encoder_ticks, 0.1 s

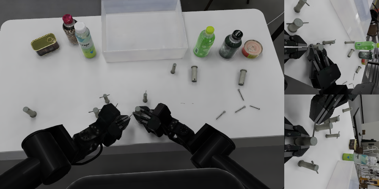R joints -8 -27 48 -87 -18 7 12, 403 23 25, 52 74 -43, 82 -57 0, 19. L joints -5 46 -45 -119 36 34 7, 363 70 61, 54 -55 -64, -71 -70 0, 3. Camera 143 11 846, 38 0 -93, 1 -100 0
1952,1742,2591,1056,1847,2123,2179,19,1994,2572,1533,696,2458,2440,2129,3

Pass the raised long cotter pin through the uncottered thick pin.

1952,1742,2591,1056,1847,2123,2179,0,1984,2561,1530,703,2457,2447,2128,0
